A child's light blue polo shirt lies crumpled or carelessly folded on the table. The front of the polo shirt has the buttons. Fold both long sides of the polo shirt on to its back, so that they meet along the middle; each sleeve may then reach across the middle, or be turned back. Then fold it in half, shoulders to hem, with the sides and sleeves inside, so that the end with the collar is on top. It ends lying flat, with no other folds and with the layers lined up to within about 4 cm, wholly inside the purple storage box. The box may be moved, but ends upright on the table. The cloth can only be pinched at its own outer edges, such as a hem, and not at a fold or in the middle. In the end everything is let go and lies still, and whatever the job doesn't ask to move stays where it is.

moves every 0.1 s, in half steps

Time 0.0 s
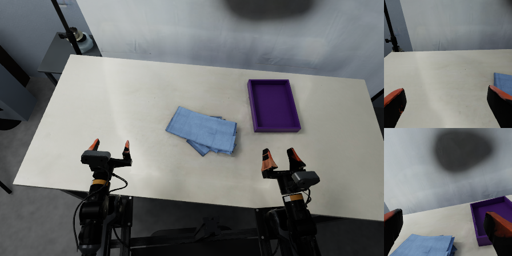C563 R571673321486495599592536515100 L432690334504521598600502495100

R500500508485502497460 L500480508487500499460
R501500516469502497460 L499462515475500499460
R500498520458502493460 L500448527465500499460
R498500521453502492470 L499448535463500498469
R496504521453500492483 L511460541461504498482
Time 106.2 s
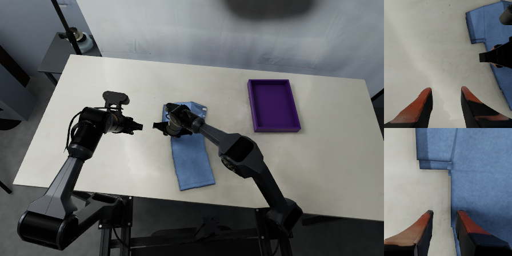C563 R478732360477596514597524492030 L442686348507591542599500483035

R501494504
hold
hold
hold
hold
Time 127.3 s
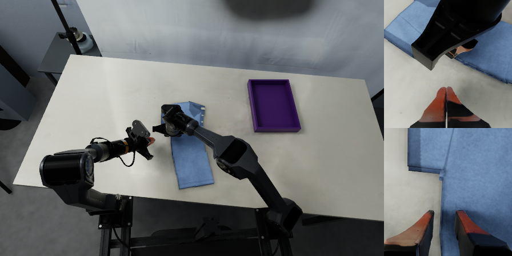C563 R481734361490598519600509504028 L462726351557569545562499422000

hold
hold
hold
R500500500500500500472
R500500500500500500472
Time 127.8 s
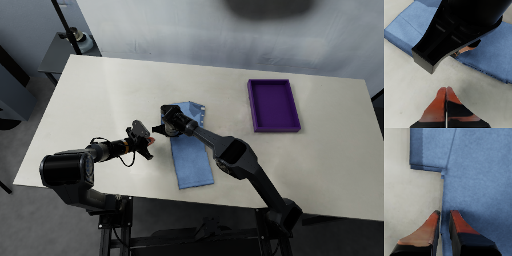C563 R480734361490598519600509504013 L462726351557569545562499422000

R500500500500500500487
R500500500498500502490
R500500500500500500490
R500500500500500500490
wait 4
R513476501499500506490
R525454503499500513490
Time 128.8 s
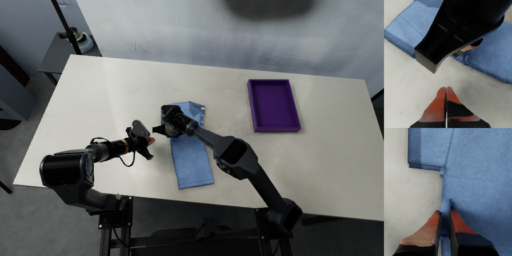C563 R481733360490598518599509504011 L462726351557569545562499422000

R522456505499500513490
R510466510503500512490
R501482506503500505490
R498492502
R498492502
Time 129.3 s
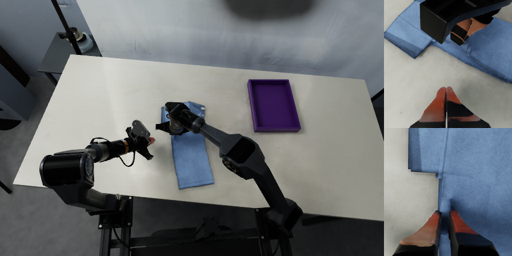C563 R484729361486597518599513504011 L462726351557569545562499422000

R497492503
R498492502
R498494502
R498496502
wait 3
R511486502499500504490
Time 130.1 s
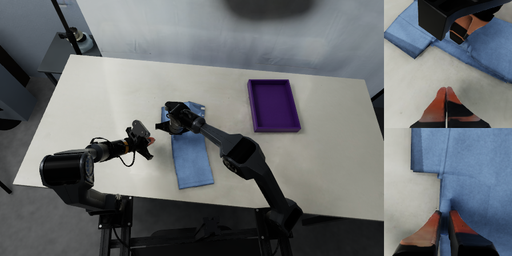C563 R483728361485597519599514504011 L462726351557569545562499422000

R523470503499500506490
R534460505500500508490
R536458504500500508490
R540464504499500506490 L520504508500504500500
R542470503499500506490 L541506518500508500500
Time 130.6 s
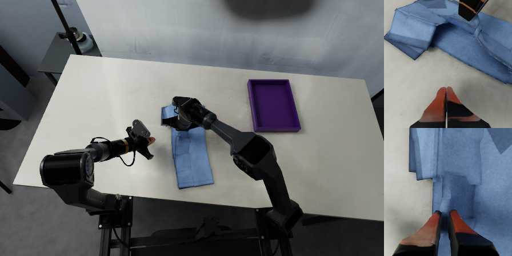C563 R489721362481596518598519504011 L462726351557568545562500422000

R546476502499500506490 L558512520498510500500
R550480503499498506490 L562518519497508503500
R533488503 L539518512
R531490501499500504490 L534518507497502503500
R528492498499500504490 L534518505497502503500
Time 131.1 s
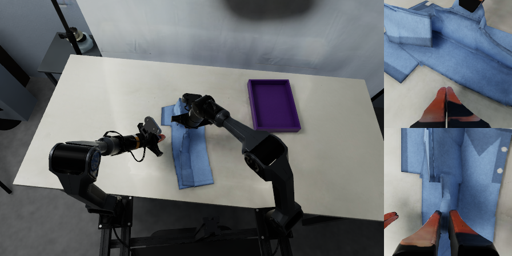C563 R498716362477596518597523504011 L473727355560568541556500417000

R531492499501500504490 L536518504497504503500
R520494500 L523516503
R508498500 L519516502
L518516500497502503500
L520514498
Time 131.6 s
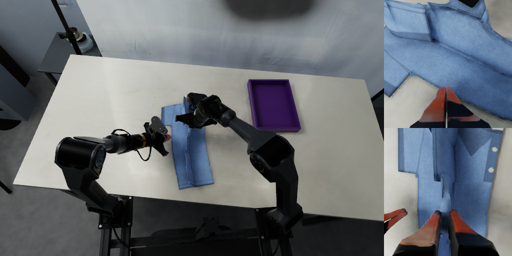C563 R501715362475595518597525504011 L478728356561568540554500416000

L518514498
L516514499495500503500
L516516499
L514514499495500503500
L510514498
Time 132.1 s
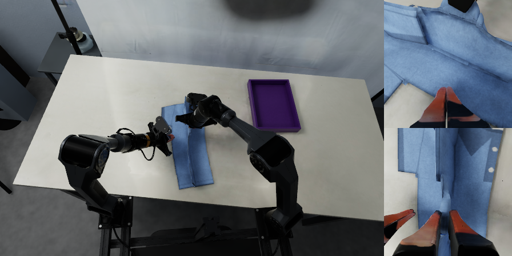C563 R501715362475595518597525504011 L482729356561569538552500415000

L503512497
L501512496
L499512496
L499510496
L499510496
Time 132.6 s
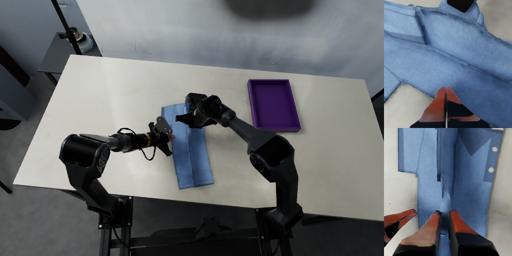C563 R501715362475595518597525504011 L483729356561570538552500415000

L500508498
L500506498
hold
hold
hold
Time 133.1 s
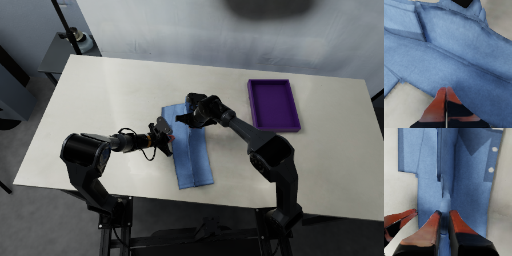C563 R501715362475595518597525504011 L483730355560570537553499415000

L511510502
L519518502
L523520503
L517510504
L513508505
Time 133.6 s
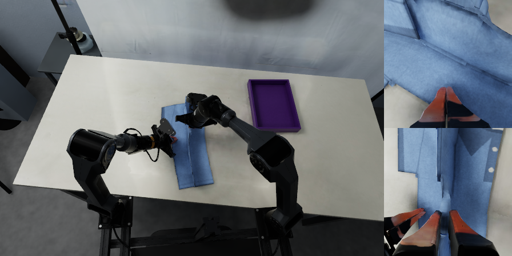C563 R501715362475595518597525504011 L485734355560571536554498416000

L511508504
L511510504
L511506504505504497500
L511506502505504497500
L506510501
